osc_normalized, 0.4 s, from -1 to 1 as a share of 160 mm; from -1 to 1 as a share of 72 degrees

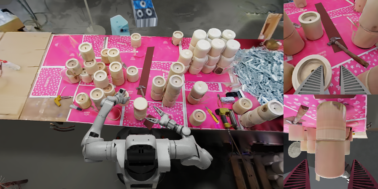R 400 -86 193, 56 82 -8, -83 56 -2, 118. L 573 120 169, 54 -31 -78, -50 -86 0, 43. Camera -133 3 1525, 47 -1 -88, -2 -100 0

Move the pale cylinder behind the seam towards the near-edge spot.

[0.000, 0.000, 0.000, 0.000, 0.000, 0.000, -1.00, 0.001, 0.003, -0.002, 0.000, 0.000, 0.000, 0.26]
